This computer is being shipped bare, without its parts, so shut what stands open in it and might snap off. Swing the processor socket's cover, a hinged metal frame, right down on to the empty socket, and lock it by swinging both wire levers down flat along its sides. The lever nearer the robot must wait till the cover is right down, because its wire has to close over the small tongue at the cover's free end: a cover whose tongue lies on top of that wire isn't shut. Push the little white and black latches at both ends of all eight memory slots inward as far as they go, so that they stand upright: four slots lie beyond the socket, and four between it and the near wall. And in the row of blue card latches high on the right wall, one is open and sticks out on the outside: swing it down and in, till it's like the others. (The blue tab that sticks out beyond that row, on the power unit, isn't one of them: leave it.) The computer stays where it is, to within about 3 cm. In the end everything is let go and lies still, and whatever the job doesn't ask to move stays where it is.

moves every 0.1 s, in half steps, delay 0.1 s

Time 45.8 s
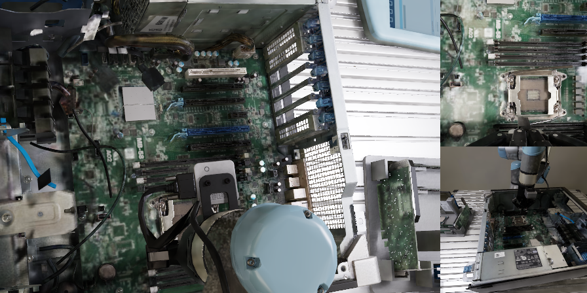C568 R548674248504600501599496514000

R494508498
R494506500
R496506500498500502500
R494506500
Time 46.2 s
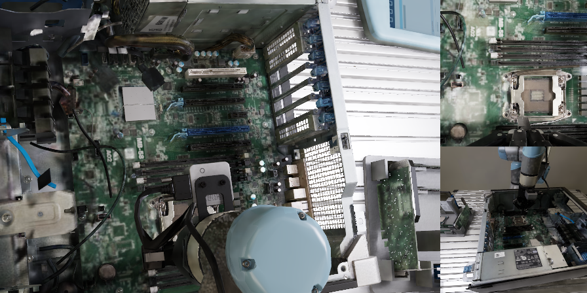C568 R547675248503600501599497514000

R496506500
R496504502
R496504500
R494504500
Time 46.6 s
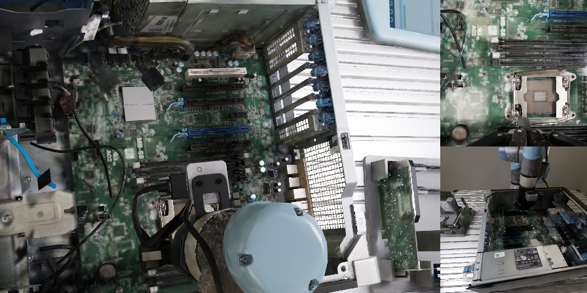C568 R546676248503600500599497514000

R496504500500500502500
R496504500
R496504500
R496506498
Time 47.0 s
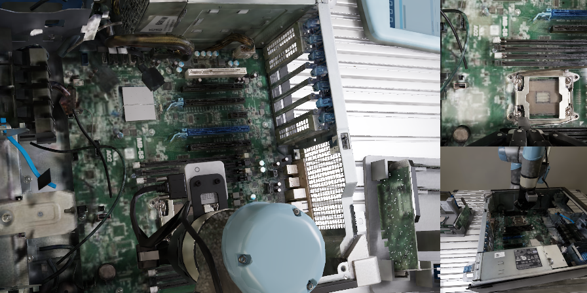C568 R545677248502600500599498514000

R496506500
R496504500
R496504500500500502500
hold
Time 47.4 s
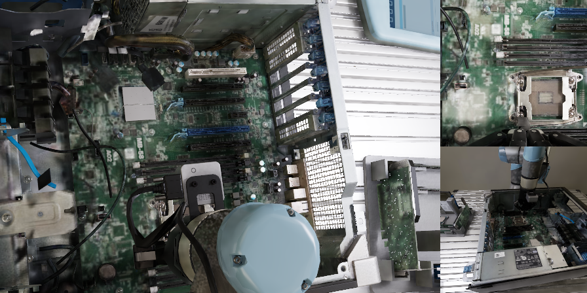C568 R544678248501600500599499514000

hold
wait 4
R500502500
hold
hold
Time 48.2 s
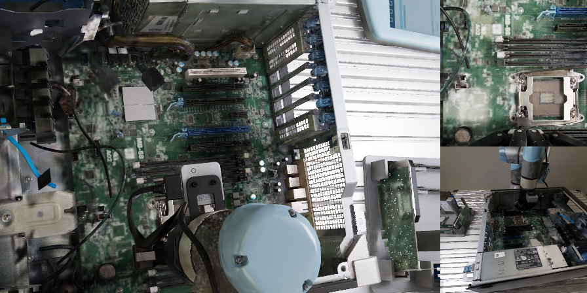C568 R544678248501600500599499514000

hold
R500502500
hold
hold
R500502500
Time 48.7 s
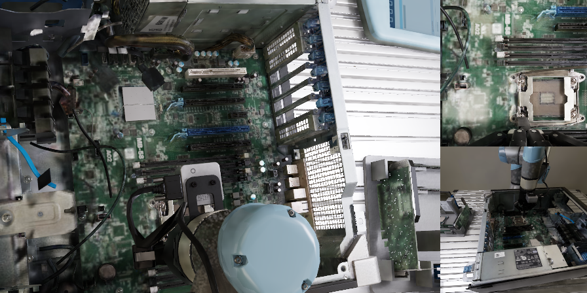C568 R544679248501600500599499514000

hold
hold
hold
R500502500
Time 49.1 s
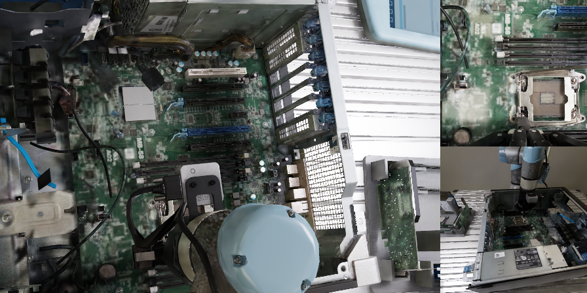C568 R544679248501600500599499514000

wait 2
R500500500
hold
R500498500
R500496500
hold
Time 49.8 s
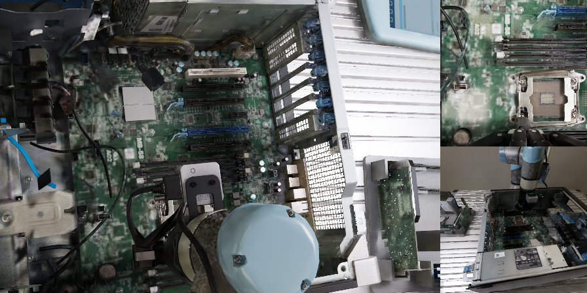C568 R544679248501600500599499514000

R510474524
R522454544
R536438566
R540442570
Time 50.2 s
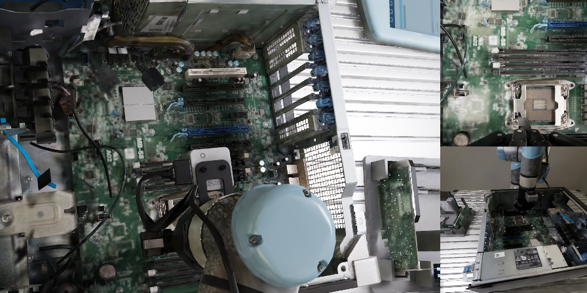C568 R546674252501600500599499514000

R534462558
R524482542
R516498530
R516496532
